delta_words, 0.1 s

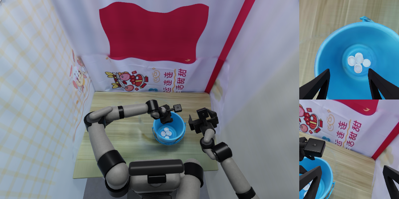R 249 750 399, -11 35 93, 93 -29 22, 89. L 122 941 475, 47 87 15, 18 8 -98, 56. Camera 1179, 0 84 54, 100 1 0

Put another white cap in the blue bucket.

L right 2 up 1 away 34 tipaway 1 ccw 1 tipright 3 open 1
